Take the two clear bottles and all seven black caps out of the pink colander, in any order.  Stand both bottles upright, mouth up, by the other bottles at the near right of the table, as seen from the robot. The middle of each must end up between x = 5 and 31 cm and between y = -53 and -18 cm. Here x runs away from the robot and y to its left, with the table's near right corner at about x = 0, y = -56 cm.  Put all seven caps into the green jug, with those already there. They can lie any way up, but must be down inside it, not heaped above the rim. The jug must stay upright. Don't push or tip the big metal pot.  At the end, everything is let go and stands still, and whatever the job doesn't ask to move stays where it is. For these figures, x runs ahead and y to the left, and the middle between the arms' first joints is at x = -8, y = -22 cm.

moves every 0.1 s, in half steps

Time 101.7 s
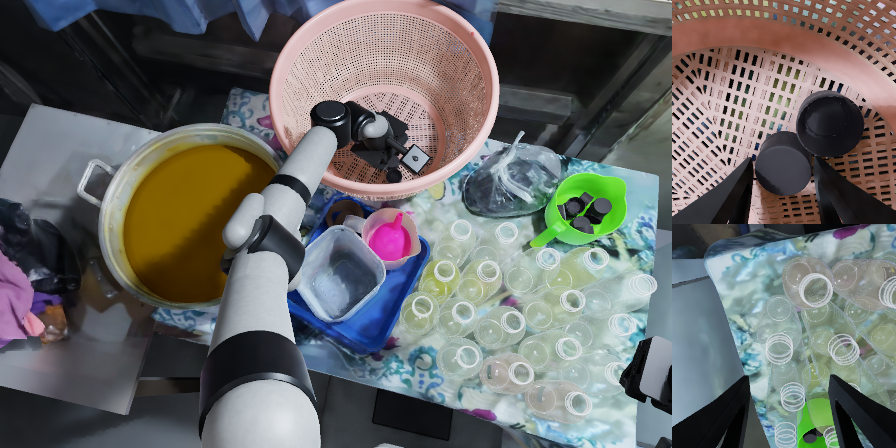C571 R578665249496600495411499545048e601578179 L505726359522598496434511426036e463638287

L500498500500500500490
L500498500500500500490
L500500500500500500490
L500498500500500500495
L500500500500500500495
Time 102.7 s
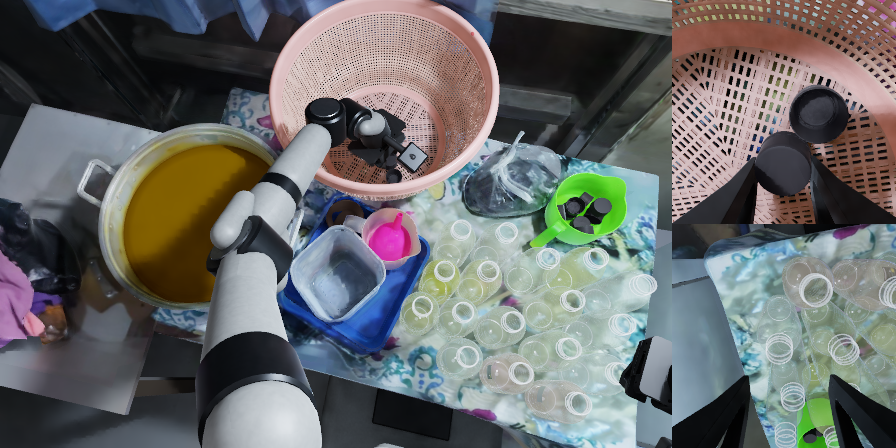C571 R578665249496600495411499545048e601578179 L503722358522597496434512426032e458635286

L480442510510498500500
L482416510512496497500
L482394512512490497500
L492370512503482497500
L502358510493476497500
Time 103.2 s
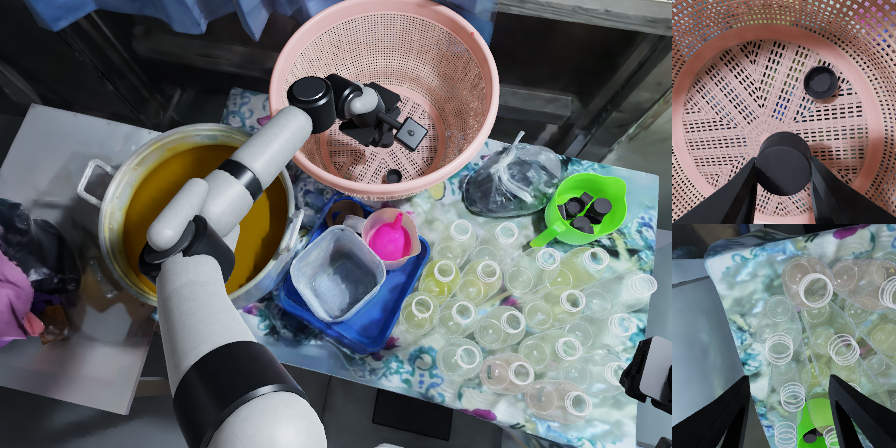C571 R578665249496600495411499545048e601578179 L502698360525597503441517421032e445624284

L516358501487476497500
L525360495487474497500
L543376483487472495500
L555388472489470494500
L570420456489470496500
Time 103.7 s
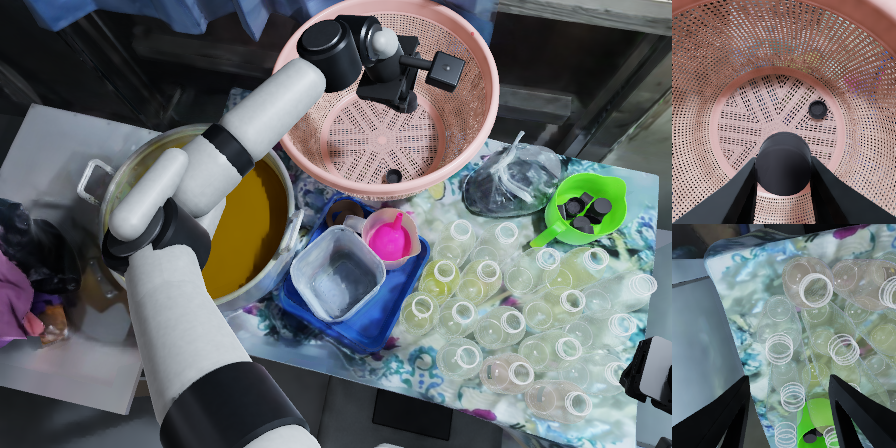C571 R578665249496600495411499545048e601578179 L512667357529596500466510407032e444611284

L579442448489472496500
L592466442491474494500
L600482434492476493500
L605492428492476493500
L607496426493476495500
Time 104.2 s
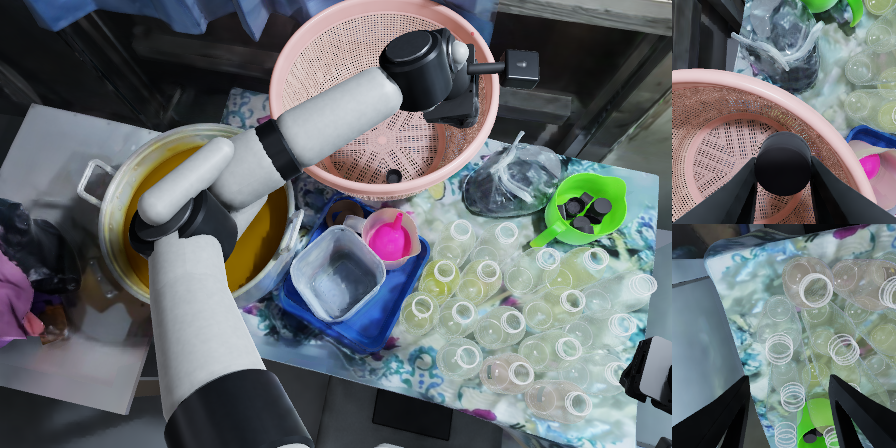C571 R578665249496600495411499545048e601578179 L534661344534594503493505400032e452611287

L614504422491476496500
L617512418491476494500
L622530421490476492500
L623544425490478492500
L608568440491484494500
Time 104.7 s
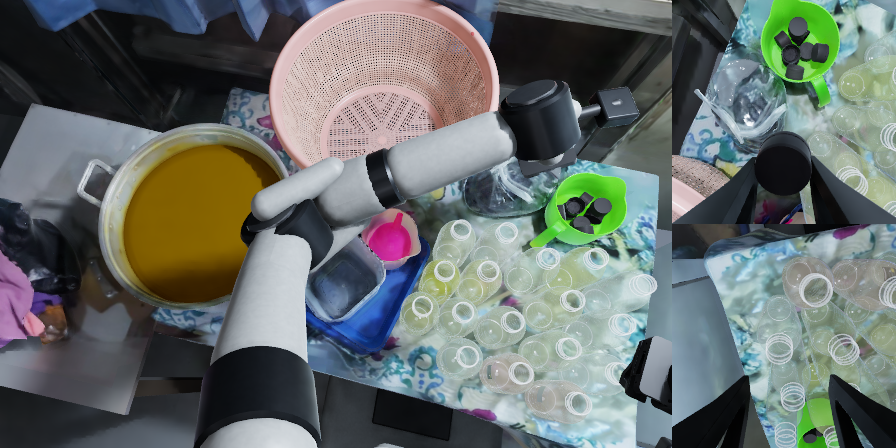C571 R578665249496600495411499545048e601578179 L563668327538592506515500401032e475628290

L591582458493488495500
L573602476496492499500
L566616482494496501500
L557612490
L550602493
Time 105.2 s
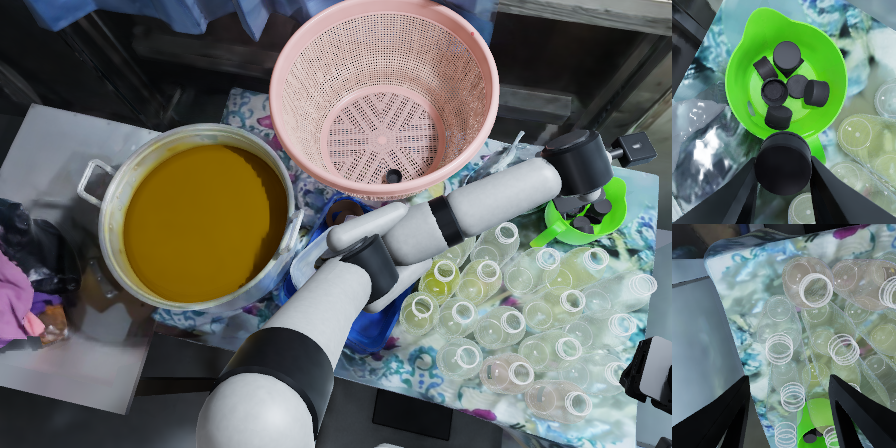C571 R578665249496600495411499545048e601578179 L579694325538592505522497402032e492642283

L542584495
L537574492e538500486
L532556495e533494491
L525544495
L519526494
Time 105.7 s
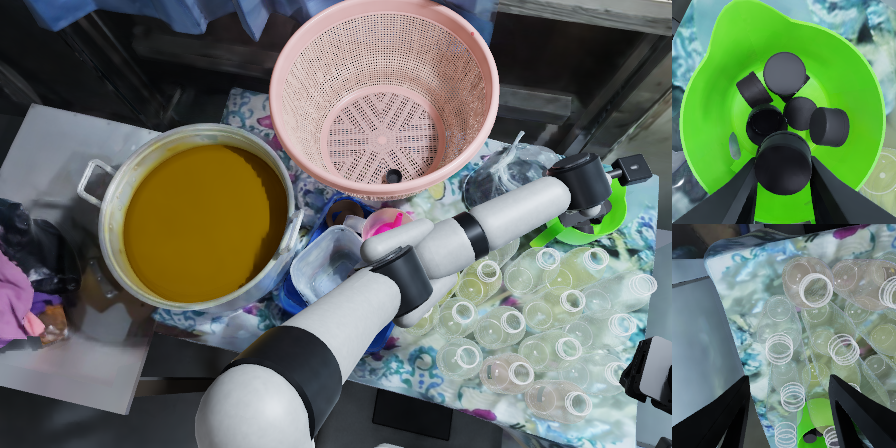C571 R578665249496600495411499545048e601578179 L586711325538592505521496402032e501643279

L512516497
L506506501
hold
hold
hold
hold
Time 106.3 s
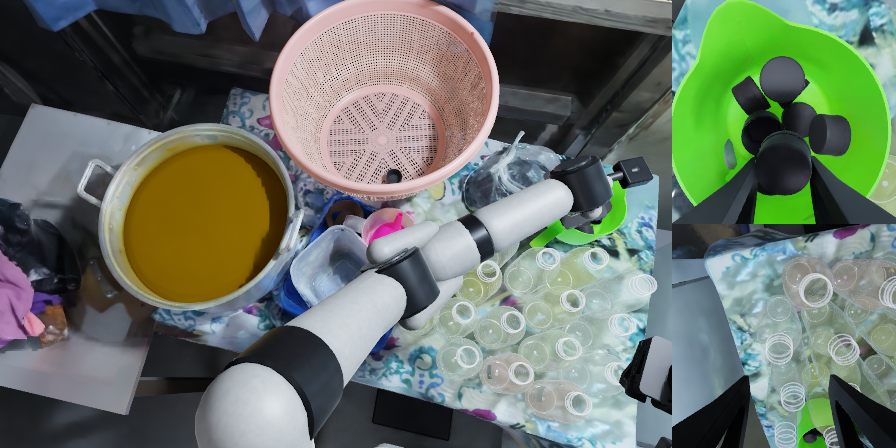C571 R578665249496600495411499545048e601578179 L587712325538592505521496402032e503643279

L500498498500500500514
L500498500500500500512
L500500500500500500507
hold
hold
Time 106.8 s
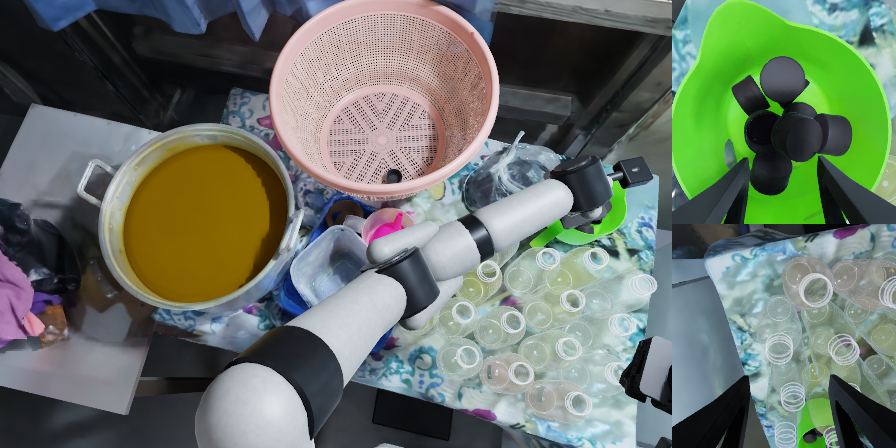C571 R578665249496600495411499545048e601578179 L587712325538592505521496402043e503643279

hold
L496488499
L491478498
L479456496
L468442495
L457410499
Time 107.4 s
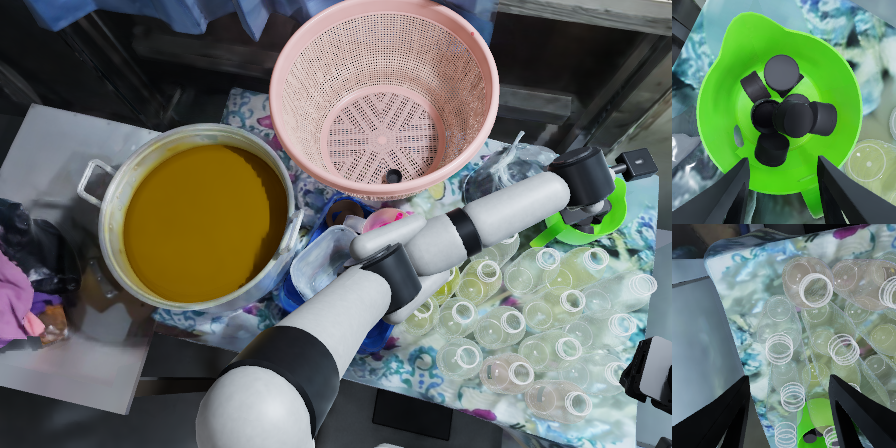C571 R578665249496600495411499545048e601578179 L584701324539592505522496402043e497643281

L448390495
L440382496
L434382500
L431402511
L430418515499500504500
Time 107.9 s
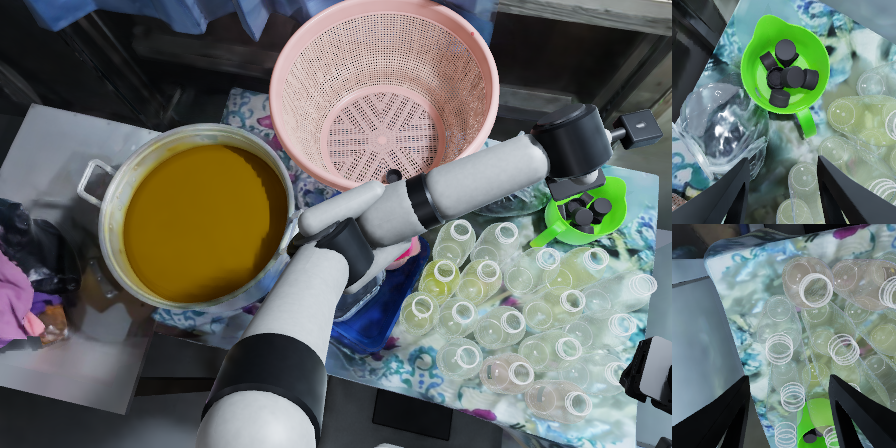C571 R578665249496600495411499545048e601578179 L570674323539592504521496402043e482634288

L410434527495502507500e424418526
L388432549498502509500
L376452563496502509500
L375472564494504509500
L371494566492504512500
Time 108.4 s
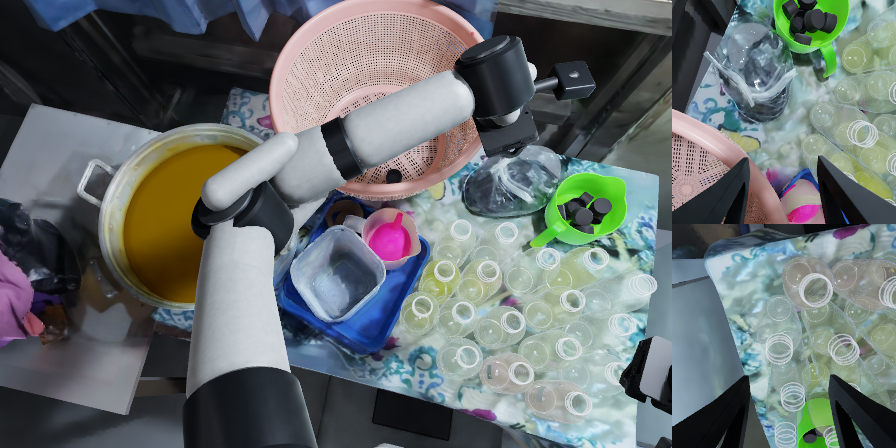C571 R578665249496600495411499545048e601578179 L544662335533594498516492402043e463612290

L368500571493502514500
L372510570495502513500
L376518569494502511500
L389554554492502512500
L399582544492502512500
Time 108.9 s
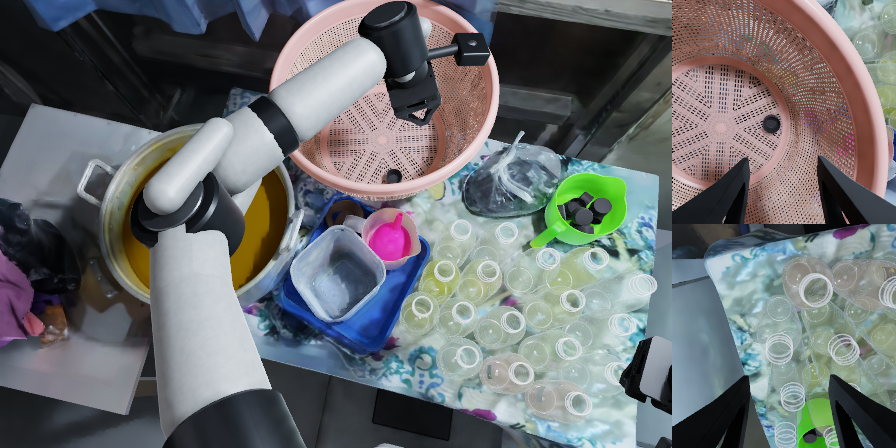C571 R578665249496600495411499545048e601578179 L514669353524597492514489402043e454604287

L432612517491504508500
L457634499490502508500
L481632488491502506500
L496620482495502503500
L501598484497504503500
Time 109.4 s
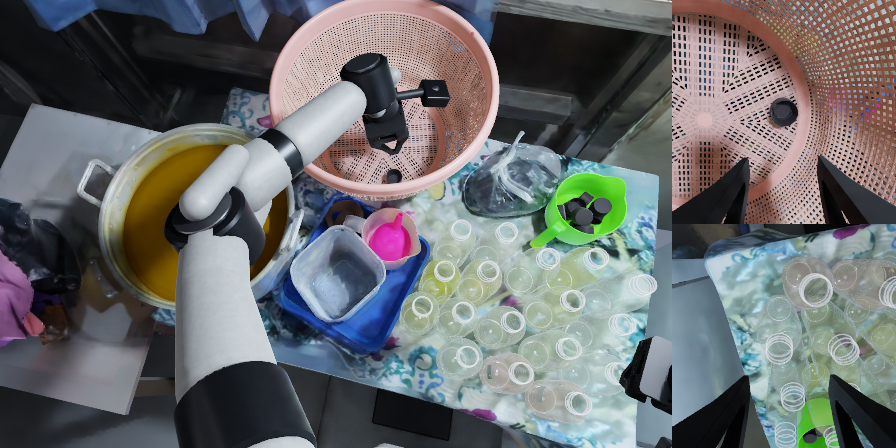C571 R578665249496600495411499545048e601578179 L506699353519597487513484402043e456617288

L497586486
L498568490497500503500
L500554492
L503532497
L503520497
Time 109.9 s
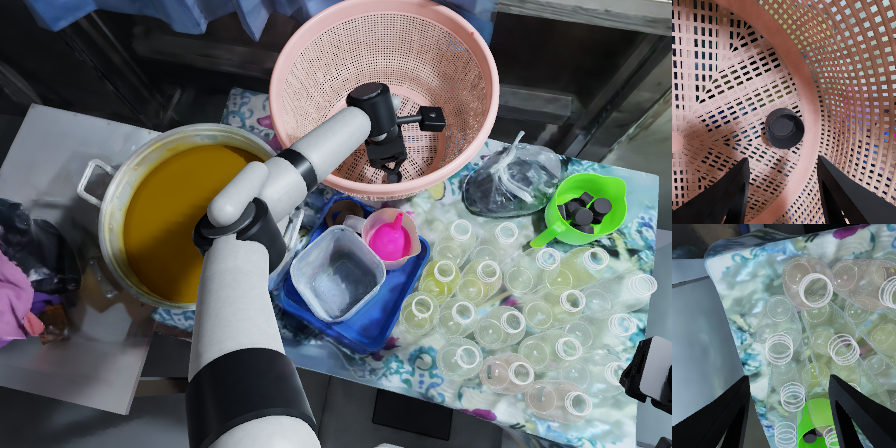C571 R578665249496600495411499545048e601578179 L505713351517597485513483402043e460625288

L498510500
L498504500
hold
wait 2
L500510500500502502506
L502520498500502500506
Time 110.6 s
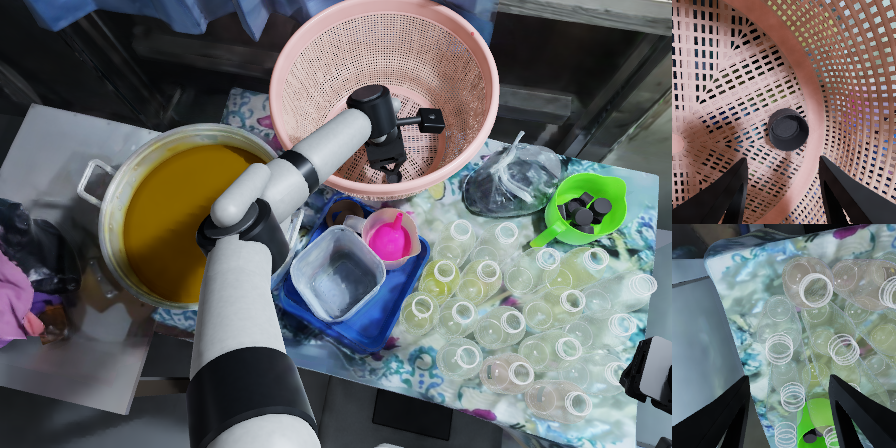C571 R578665249496600495411499545048e601578179 L505714351516598485512483402046e461626288

L504538491
L504550489
L504548489
L508538490
L505524495
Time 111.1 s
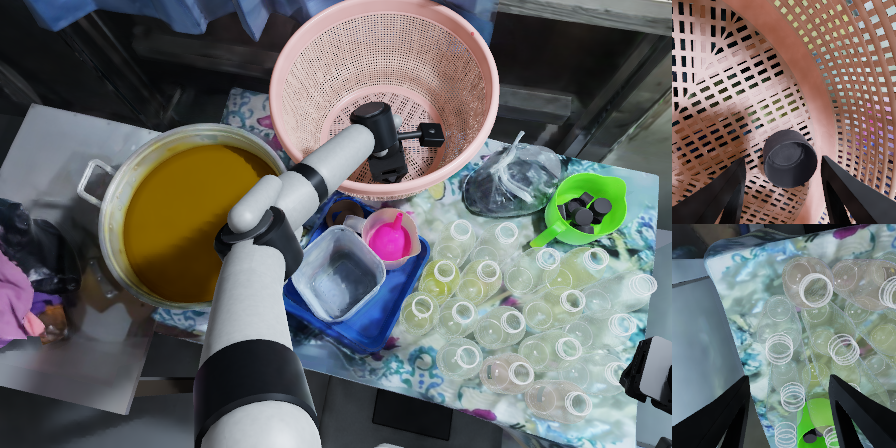C571 R578665249496600495411499545048e601578179 L506724350517597485512483402047e464631288

L503516497
L502508500
hold
hold
hold
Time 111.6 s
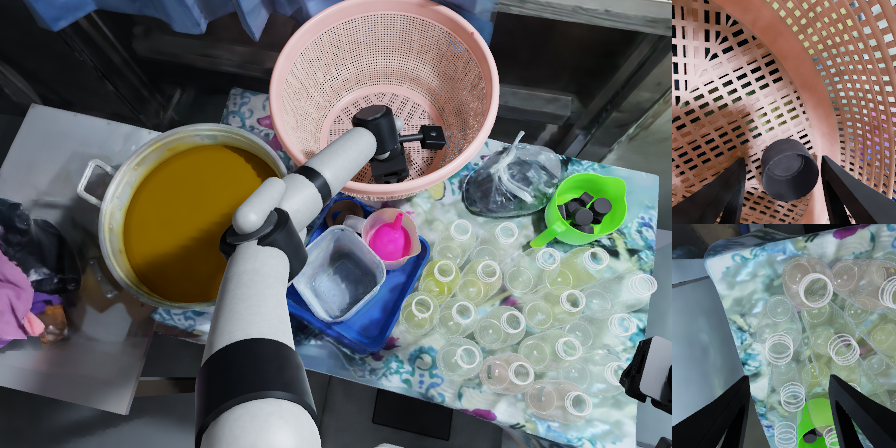C571 R578665249496600495411499545048e601578179 L507726349517597485512483402047e465632288

hold
L498502500500500502495
L498500500500500502495
L500500498500498500490
L500500498500500500490
L500500498498500500490
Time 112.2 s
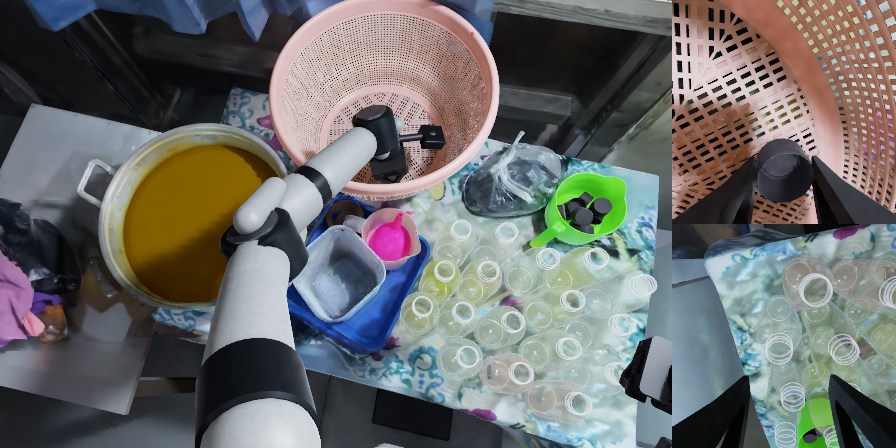C571 R578665249496600495411499545048e601578179 L506726350516598485512483402034e465632288

L501500496498500500490
L500500498500500500490
L502500498500500500495
L501500496498500500495
L498490498498500500495
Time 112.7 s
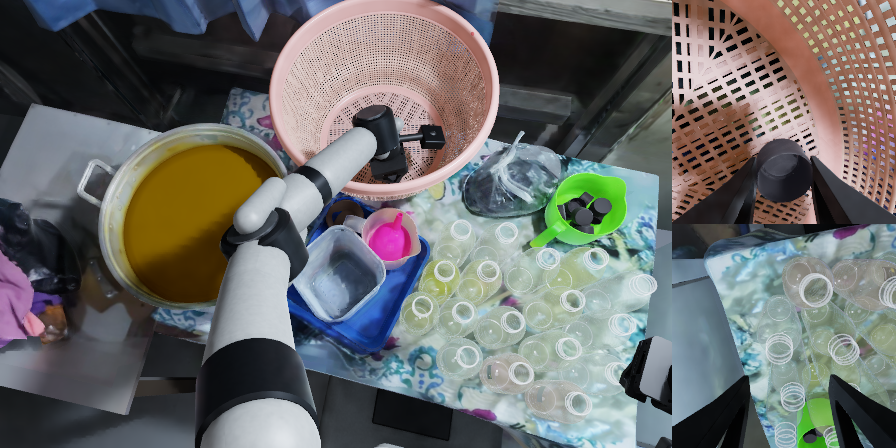C571 R578665249496600495411499545048e601578179 L506726350516598485512483402033e464632288

L492480502500500500505
L487464505
L481448508502498500500
L482426512510500498500
L484412514516502497500
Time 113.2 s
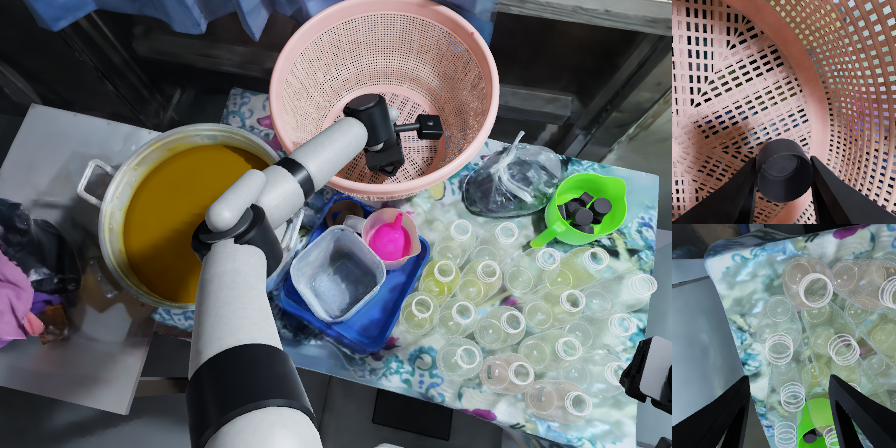C571 R578665249496600495411499545048e601578179 L505714351518598490510488401033e458626287

L487388517516510501500
L491372516515516503500
L505360513511520504500
L510362510509522504500
L524368499509528504500
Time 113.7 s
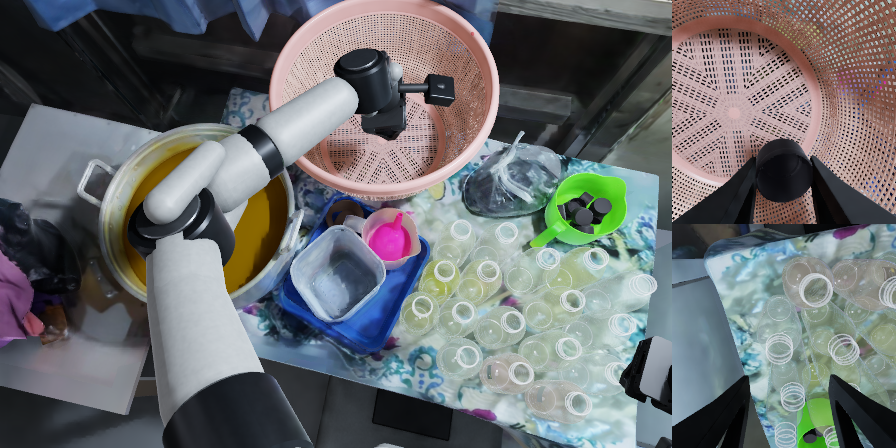C571 R578665249496600495411499545048e601578179 L506683355515599498495499400033e450608286

L539374490511532506500
L568394475515534505500
L588414463517534504500
L603450447515534505500
L616476438515532505500
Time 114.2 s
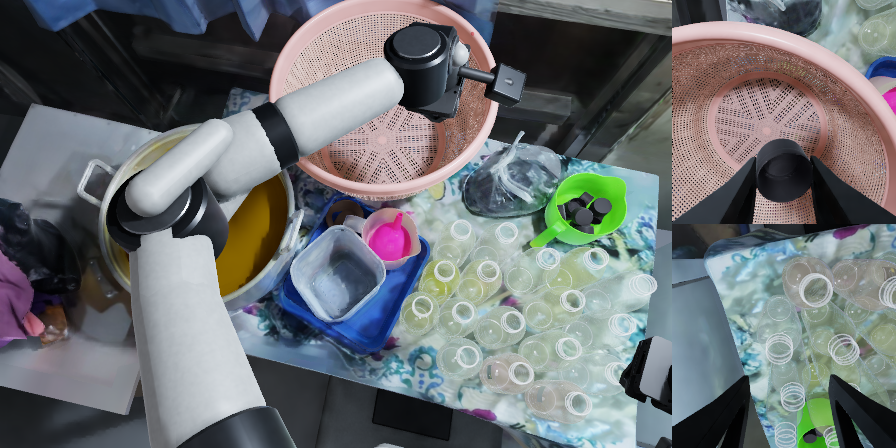C571 R578665249496600495411499545048e601578179 L525662347512599508466512407033e454597285

L621492433515530503500
L621500433515528503500
L619498436517528503500
L621498433517528503500
L623504435516528501500
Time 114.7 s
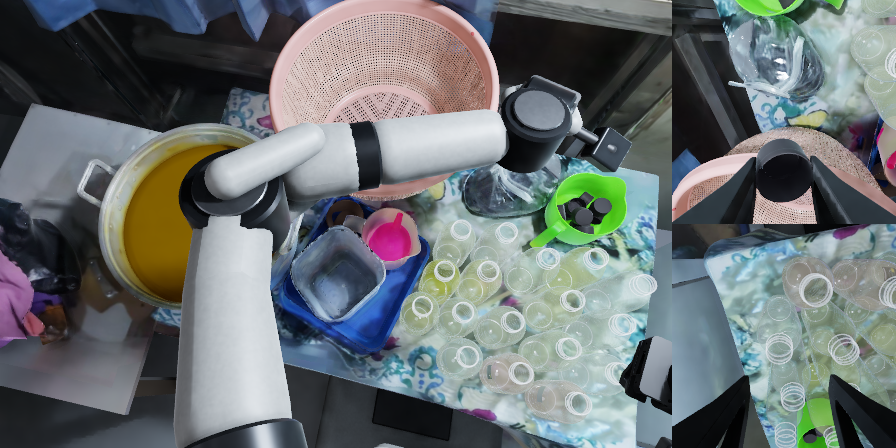C571 R578665249496600495411499545048e601578179 L556662332514597519445523420033e470598288

L622512437516528501500e583520505
L612540451515524503500
L606564461511520504500
L585596478507516503500
L574608492504514501500
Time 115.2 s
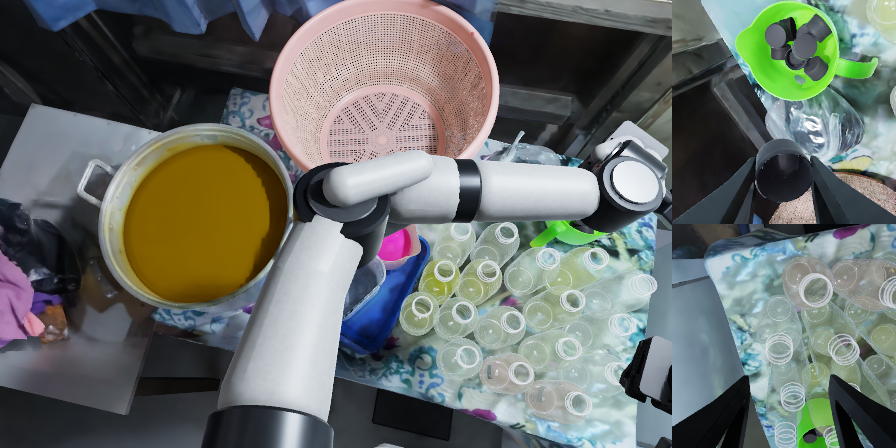C571 R578665249496600495411499545048e601578179 L582676324517594528431532435033e491607287

L547620508500506502500
L530622518
L522606516
L521594510
L522578508
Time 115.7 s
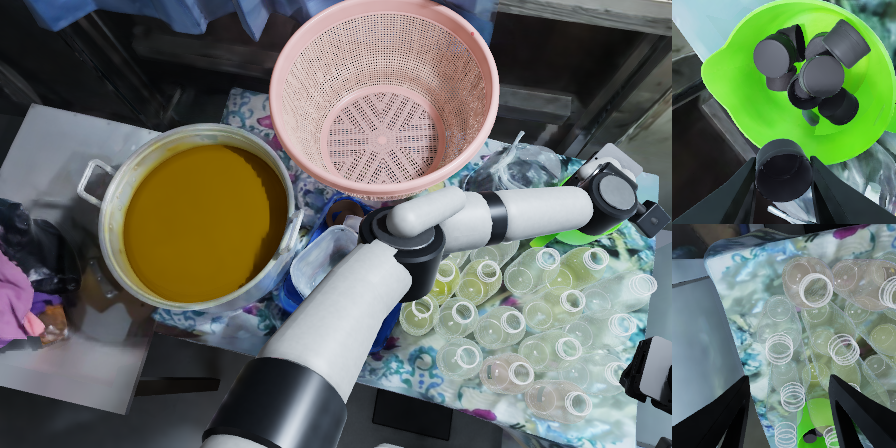C571 R578665249496600495411499545048e601578179 L588703331516594529430531436033e504623282

L520568506
L517552504
L516542499
L512524497
L509514494e507512494
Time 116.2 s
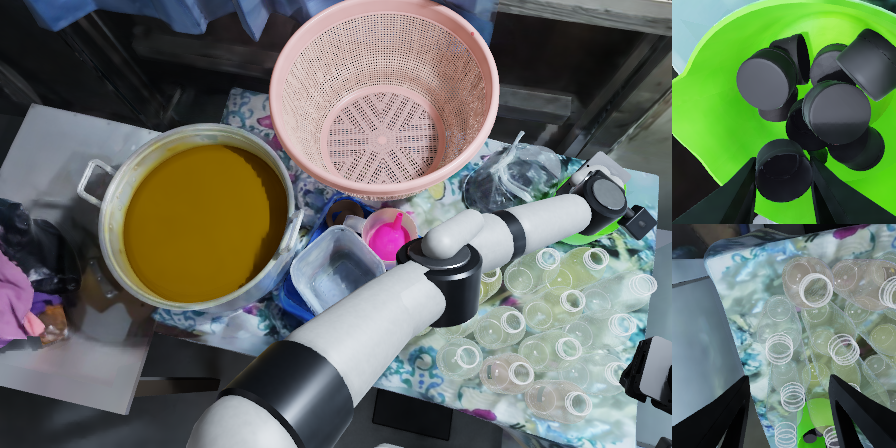C571 R578665249496600495411499545048e601578179 L590714334516595528430531436033e514627277

L505504497e498510500
L501506494
L503502495
L501502496
hold
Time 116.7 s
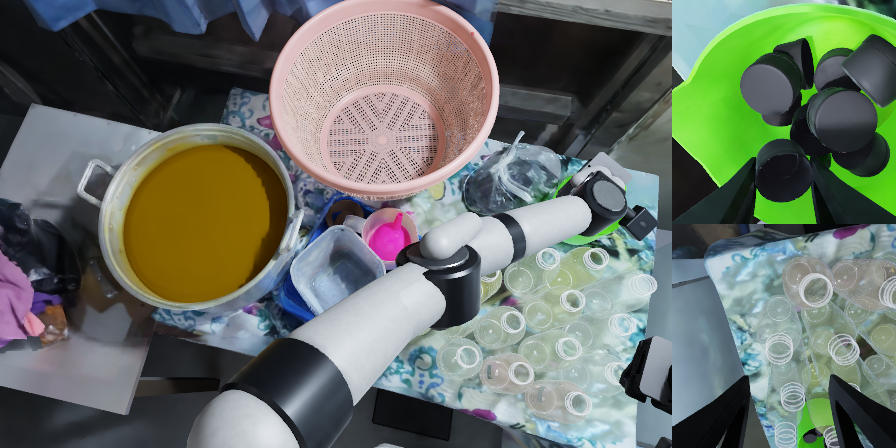C571 R578665249496600495411499545048e601578179 L591714334517594528430532436033e514628277

hold
hold
L500500498498502500514
L500500498500502500511
L500500500500500500506
L500500500
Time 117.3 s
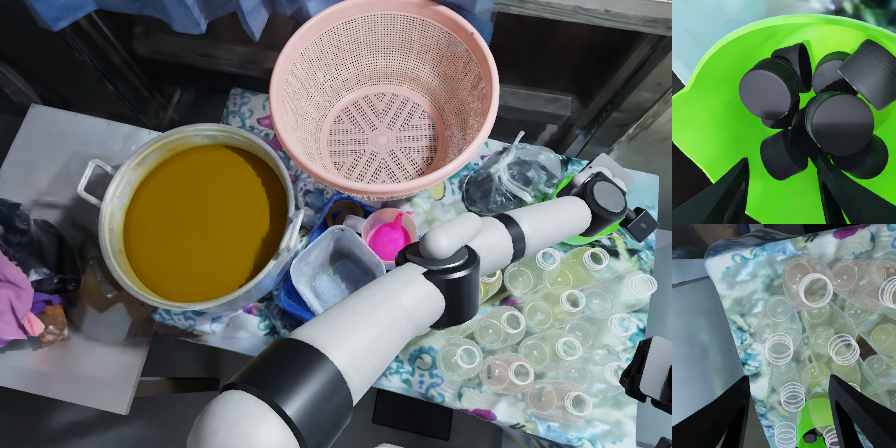C571 R578665249496600495411499545048e601578179 L591714333517595528429531437043e514629277

hold
hold
L498492498
L495484497
L492464493
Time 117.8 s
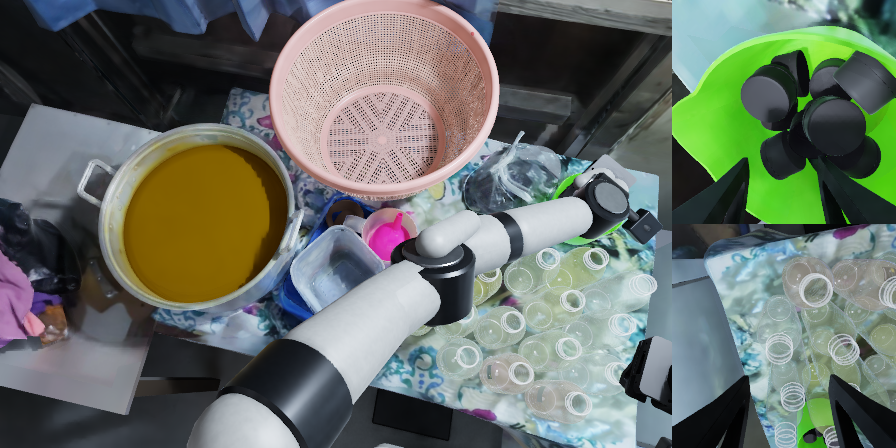C571 R578665249496600495411499545048e601578179 L592712331518595527429531437043e511628278

L487452495
L482436492
L477424489
L475418487
L475418487
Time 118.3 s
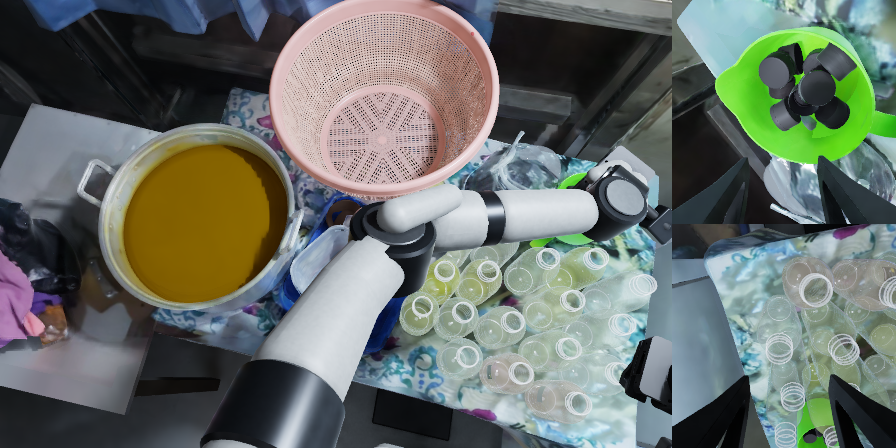C571 R578665249496600495411499545048e601578179 L589694326518595527429532437043e500620284

L477428487
L479434488
L483446489
L486456493
L491470496e483490506
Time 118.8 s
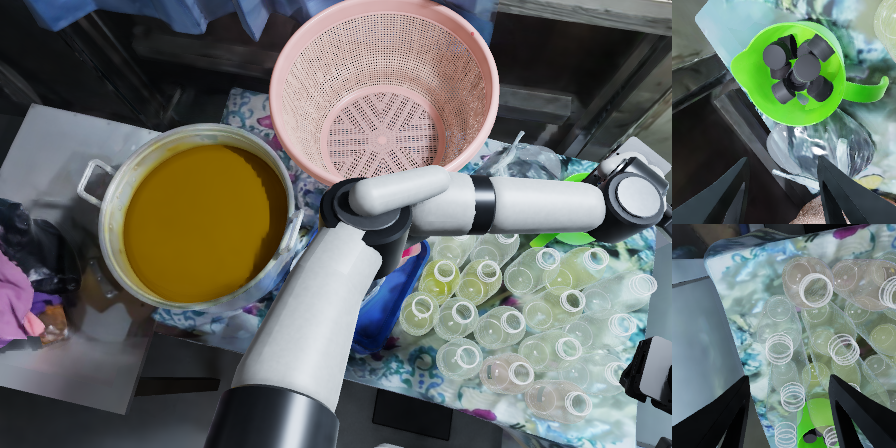C571 R578665249496600495411499545048e601578179 L586681323517595528429531437043e494612287

L493480497
L494490501
L494498501
L496498501
hold
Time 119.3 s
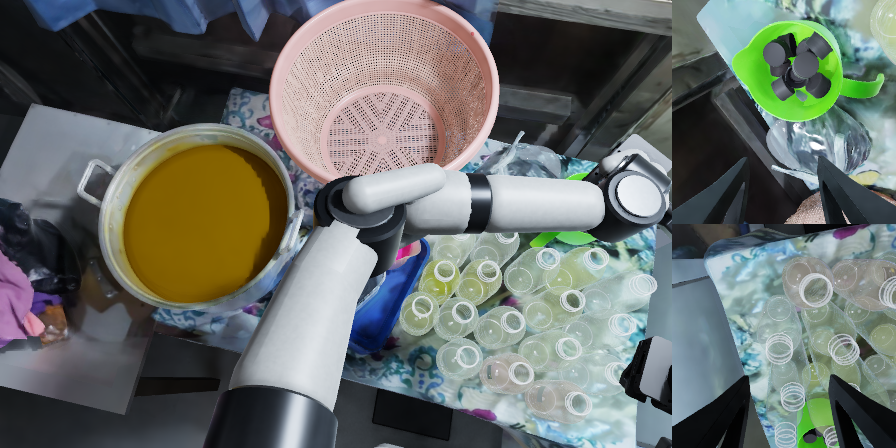C571 R578665249496600495411499545048e601578179 L585679322517595527429531437043e493612287

hold
hold
hold
hold
hold
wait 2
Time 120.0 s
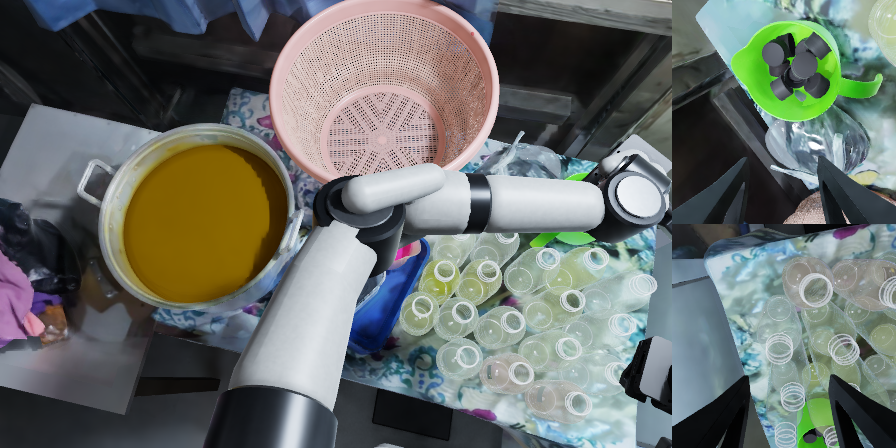C571 R578665249496600495411499545048e601578179 L585679322517595527429531436043e493612287

hold
hold
hold
hold
hold
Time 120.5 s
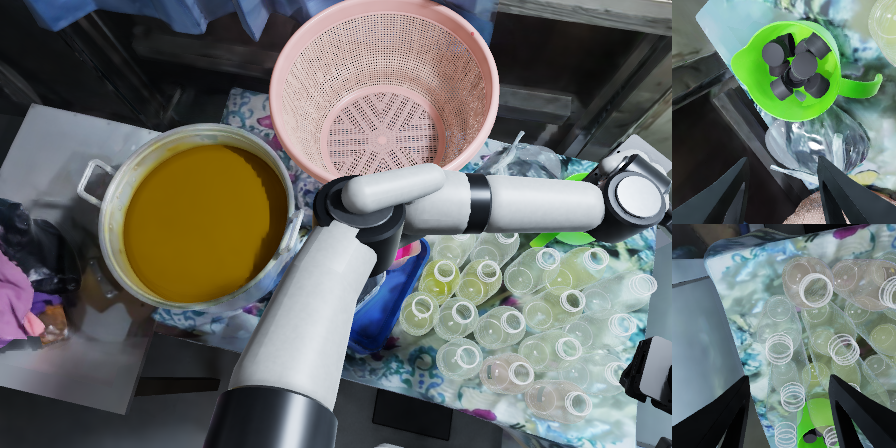C571 R578665249496600495411499545048e601578179 L585679322517595527429531436043e493612287

done
